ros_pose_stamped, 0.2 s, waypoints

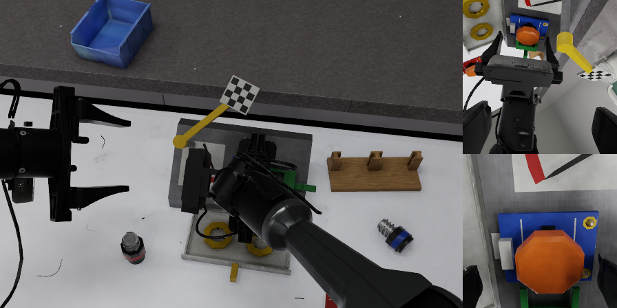R 438 -8 81, 56 0 -83, 83 2 56, 87. L 356 161 235, 46 -72 -52, 83 13 55, 76. Camera 18 -46 758, 57 10 -81, 18 -98 0
right_pose: {position: {x: 0.4381, y: -0.0076, z: 0.0814}, orientation: {x: 0.670, y: 0.682, z: 0.203, w: 0.209}}
right_gripper: {position: 0.0867}
left_pose: {position: {x: 0.3562, y: 0.1609, z: 0.2355}, orientation: {x: 0.653, y: 0.575, z: -0.077, w: 0.486}}
left_gripper: {position: 0.0758}

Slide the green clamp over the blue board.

right_pose: {position: {x: 0.4345, y: -0.0430, z: 0.0971}, orientation: {x: 0.675, y: 0.673, z: 0.181, w: 0.242}}
left_pose: {position: {x: 0.3561, y: 0.1607, z: 0.2355}, orientation: {x: 0.653, y: 0.575, z: -0.077, w: 0.486}}
left_gripper: {position: 0.0773}
